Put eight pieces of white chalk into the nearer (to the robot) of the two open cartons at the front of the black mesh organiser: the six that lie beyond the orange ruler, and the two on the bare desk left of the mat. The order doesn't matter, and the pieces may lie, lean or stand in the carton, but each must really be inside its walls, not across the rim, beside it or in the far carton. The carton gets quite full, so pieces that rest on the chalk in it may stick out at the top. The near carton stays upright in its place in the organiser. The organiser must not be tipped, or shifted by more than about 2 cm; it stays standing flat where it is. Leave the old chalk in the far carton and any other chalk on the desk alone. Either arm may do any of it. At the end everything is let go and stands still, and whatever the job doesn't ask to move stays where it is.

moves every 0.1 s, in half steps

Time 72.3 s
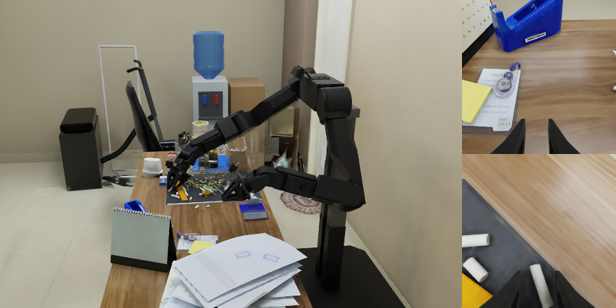C520 R429701684455577455422491562029e508631746 L492671602414550495494499600019e608659585

R499510506
R500506502
R500504502
R502504500
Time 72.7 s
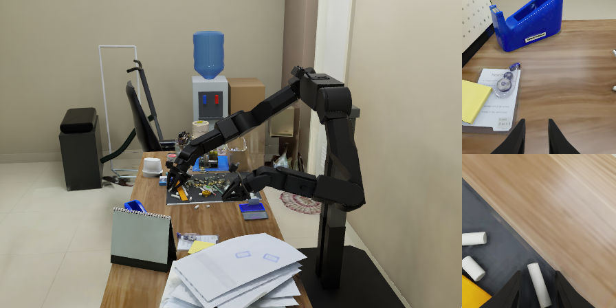C520 R429701684455577455422491563029e508631745 L492671602414550495494499600019e608659585

R500504500502500498477
R500504498502500500477
R498504502502500500488
R500500500
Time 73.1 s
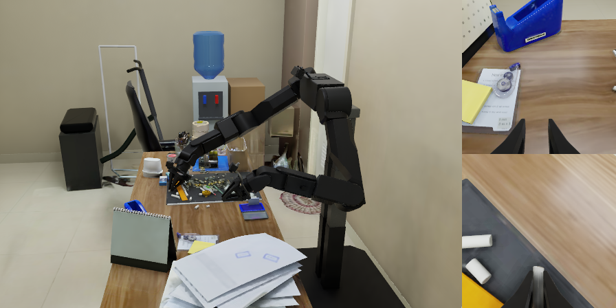C520 R429702683455577454422491562008e508631745 L492671602414550495494499600019e608659585

R500500500500500500500
R500496496
hold
hold
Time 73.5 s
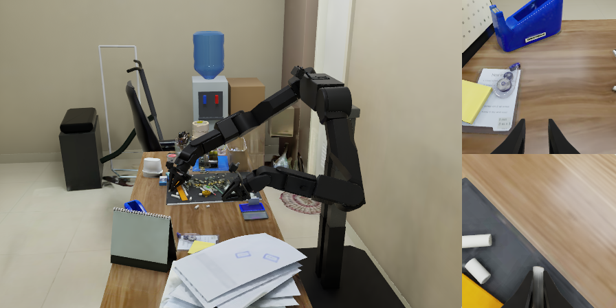C520 R429702683455577454422491562008e508631745 L492671602414550495494499600019e608659585

hold
R494490497498500502500
R489482495495500506500
R482474496497500506500
R480470496
